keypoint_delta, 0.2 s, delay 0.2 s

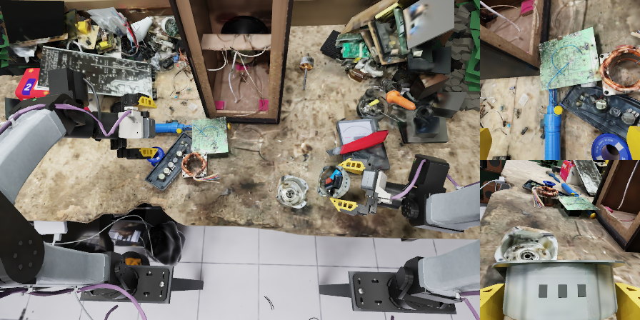R 188 652 224, -93 15 32, 28 -25 93, 71. L -249 573 347, 65 69 32, -1 43 -90, 92. Camera 726, -6 91 41, 100 7 0

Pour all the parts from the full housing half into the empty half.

R499502491501483502492495483 L500500498501501493501501503
